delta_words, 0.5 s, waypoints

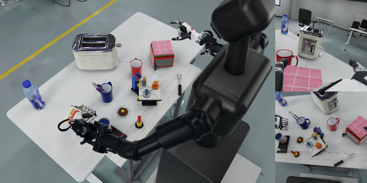R 205 908 1120, -100 1 0, -1 -24 97, 105, tips -14 68 200, -17 196 211, -23 117 143, -43 121 142, -62 127 142. L -283 1038 637, 34 69 63, -88 0 47, 80, tips 0 98 183, 5 201 188, 14 135 130, 34 139 128, 53 146 127. Camera 1135, 0 81 59, 100 0 0

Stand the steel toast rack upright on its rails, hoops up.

L right 1 down 14 away 1 tipaway 0 close 45i500499500
